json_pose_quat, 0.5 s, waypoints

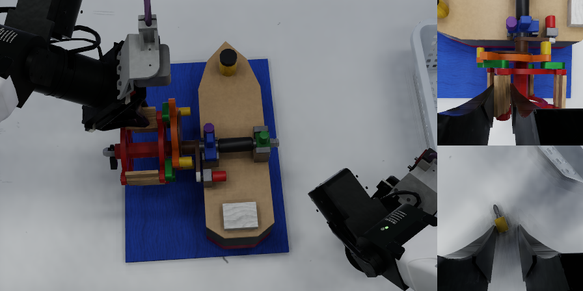R 218 -257 20, 51 -48 -71, -66 -75 3, 28. L 323 105 171, 6 -75 -66, -100 -10 2, 16. Camera 4 4 860, 37 0 -93, 2 -100 1
{"right": {"position": [0.218, -0.257, 0.020], "rotation": [0.147, 0.869, -0.318, 0.348], "gripper": 0.028}, "left": {"position": [0.323, 0.105, 0.171], "rotation": [0.283, 0.676, -0.609, 0.301], "gripper": 0.016}}

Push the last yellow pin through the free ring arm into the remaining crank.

{"right": {"position": [0.222, -0.253, 0.023], "rotation": [0.131, 0.865, -0.326, 0.358]}, "left": {"position": [0.323, 0.104, 0.183], "rotation": [0.284, 0.671, -0.610, 0.311]}}
